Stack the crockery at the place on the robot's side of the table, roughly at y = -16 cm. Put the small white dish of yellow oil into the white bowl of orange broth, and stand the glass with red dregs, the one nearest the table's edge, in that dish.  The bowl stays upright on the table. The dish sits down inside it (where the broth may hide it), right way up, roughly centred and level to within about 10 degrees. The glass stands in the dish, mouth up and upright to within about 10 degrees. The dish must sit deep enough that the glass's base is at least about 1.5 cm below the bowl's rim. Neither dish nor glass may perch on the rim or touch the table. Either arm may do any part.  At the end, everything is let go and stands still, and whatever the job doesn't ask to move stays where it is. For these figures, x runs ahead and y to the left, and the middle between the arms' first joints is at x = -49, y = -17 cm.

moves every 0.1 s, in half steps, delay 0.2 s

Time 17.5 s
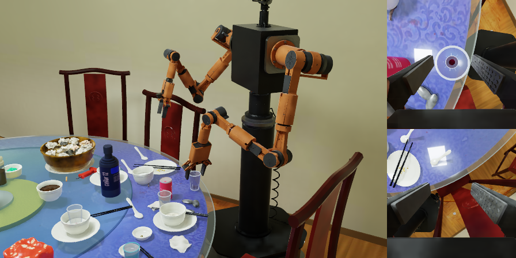C520 R454680785476596489464501593072e505662827 L500715673483594530587500550067e576664609

L500500500500500500491
L500500500500500500491
L500500500500500500491
L500500500500500500491
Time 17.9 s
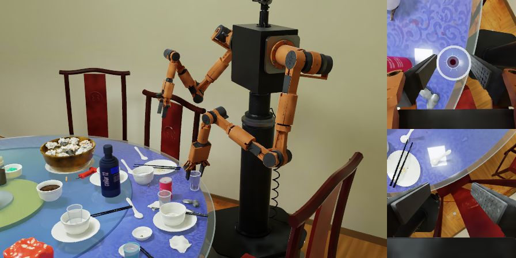C520 R454680785476596489464501593072e505662827 L500715672483594530587500550056e576663609

L500500500500500500491
L500500500500498500491
L500500500500500500495
L500500500500500500495
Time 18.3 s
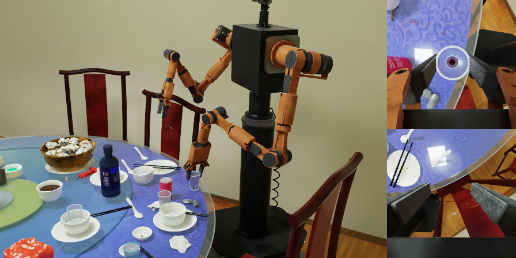C520 R454680785476596489464501593072e505662827 L500715672482594530586500550052e576663609

L500500500500500500495
L500500500500500500505
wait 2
L495476502
L488450504503500499500
L459440506504490501500
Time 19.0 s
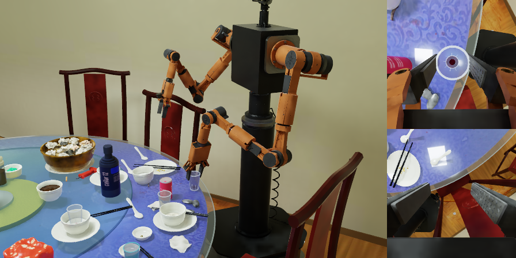C520 R454680785476596489464501593072e505662827 L500714672483594529586500550052e574663611

L435440508502480501500e448490549
L405452514500474500500e433482567
L382464518500470500500
L380470518499470502500
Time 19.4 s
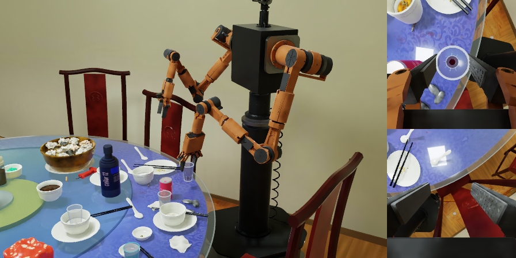C520 R454680785476596489464501593072e505662827 L488703674480594528579499561052e564659617

L387474518499470502500
L407480515502476501500
L424484510500480500500e445454510
L439484509500484500500e453458495
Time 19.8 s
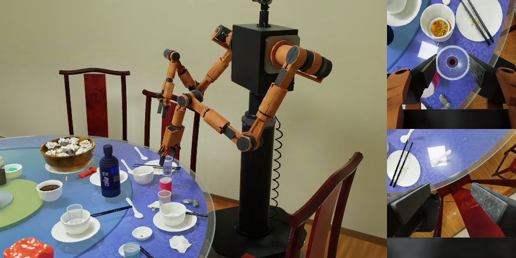C520 R454680785476596489464501593072e505662827 L464698678474594523565499576052e550652627

L451488505499490502500
L475494504
L492496504
hold
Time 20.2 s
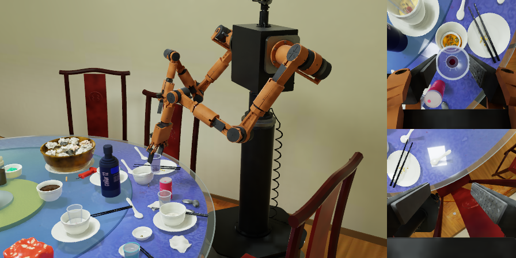C520 R454680785476596489464501593072e505662827 L455696679472594520557500582052e542646629

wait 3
L481498510
L464498523
L447496534
L439498539e448438515
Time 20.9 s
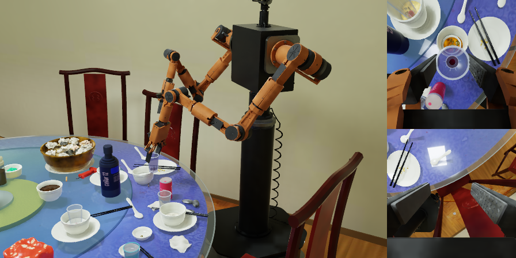C520 R454680785476596489464501593072e505662827 L451696681472594520557500582052e539642631

L447516534e457446506
L460534521
L481548512
L493550506
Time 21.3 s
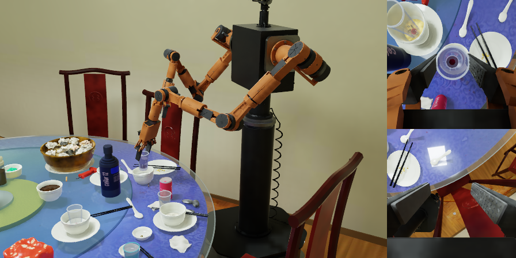C520 R454680785476596489464501593072e505662827 L440700687471594520557500582052e532634634

L500542500e500502494
L500528500e499498491
L501518498
L500512500
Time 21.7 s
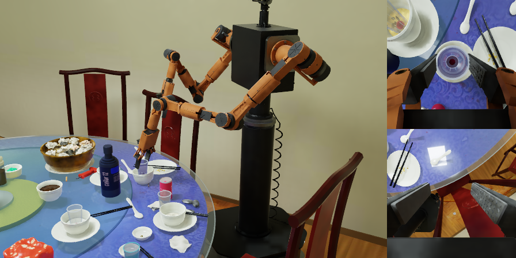C520 R454680785476596489464501593072e505662827 L439709688471594520557500582052e532634636

L500506500500500500518
L500502500500500500518
L500500500500500500515
L500500500500500500505
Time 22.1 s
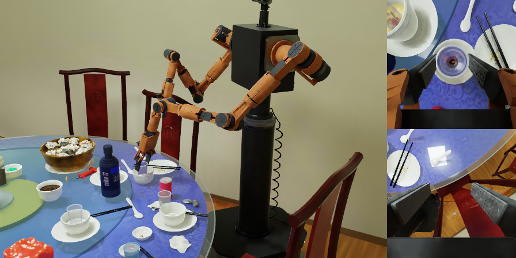C520 R454680785476596489464501593072e505662827 L439710688472594520557499582065e532634636

hold
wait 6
L505484498
L509470493
L518454485
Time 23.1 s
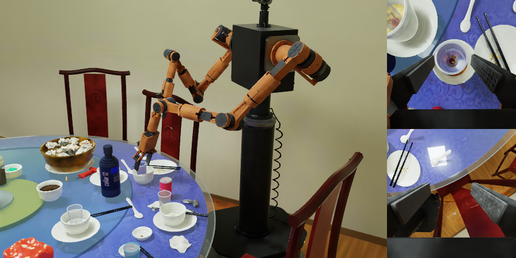C520 R454680785476596489464501593072e505662827 L440709689471594521557499582068e532635635

L524444481
L527448478
L532454476
L529466479
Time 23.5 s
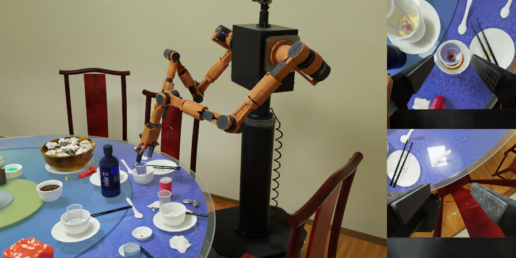C520 R454680785476596489464501593072e505662827 L444697685471593521557500582068e533636630

L524476481
L512490490
L503498497
hold
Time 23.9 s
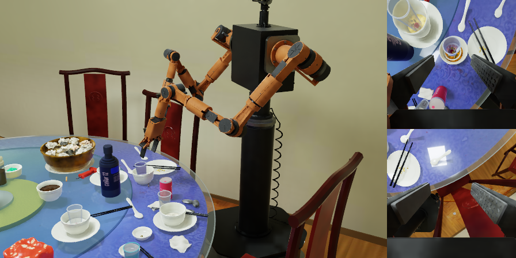C520 R454680785476596489464501593072e505662827 L448691681470593520557500582068e535637625

hold
hold
hold
hold
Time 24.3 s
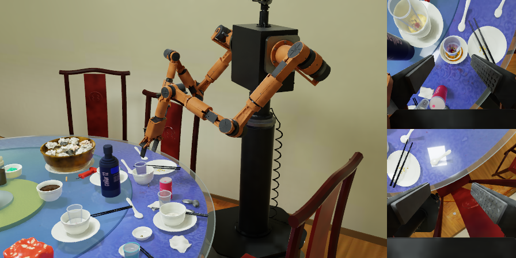C520 R454680785476596489464501593072e505662827 L448691681470593520557500582068e535637625

hold
hold
hold
hold
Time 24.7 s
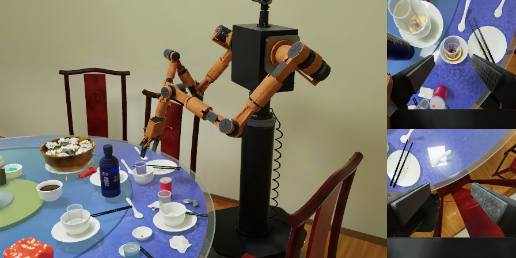C520 R454680785476596489464501593072e505662827 L448691681470593520557500582068e535637625

hold
hold
hold
hold
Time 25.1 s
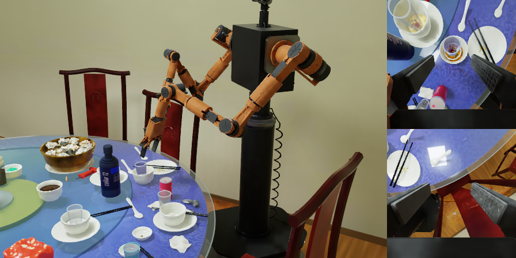C520 R454680785476596489464501593072e505662827 L448691681470593520557500582068e535637625

done
